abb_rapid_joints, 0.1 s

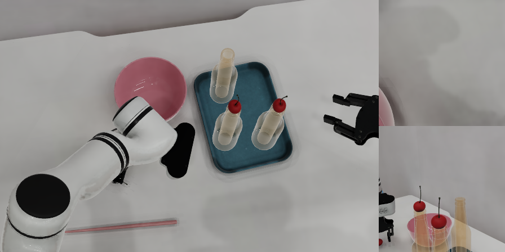R joints 45 77 -56 49 -86 -94 21, 375 -253 194, 58 75 -31, 79 -61 0, 35. L joints -76 -110 -19 -36 -78 63 239, 388 155 31, 10 22 -97, -92 39 -1, 39. Camera 120 57 1033, 31 -6 -95, -18 -98 0
T_ROB_R: MoveAbsJ [44.8,77.0,-55.6,49.0,-86.0,-94.0,21.2], vmax, fine, tool0;
T_ROB_R: g_MoveTo 35.2;
T_ROB_L: MoveAbsJ [-76.2,-110.1,-19.1,-36.3,-78.0,63.0,238.7], vmax, fine, tool0;
T_ROB_L: g_MoveTo 38.6;

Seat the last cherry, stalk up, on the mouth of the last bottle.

T_ROB_R: g_MoveTo 34.0;
T_ROB_L: MoveAbsJ [-76.2,-108.4,-18.6,-39.8,-77.7,63.5,236.9], vmax, fine, tool0;
T_ROB_L: g_MoveTo 38.0;
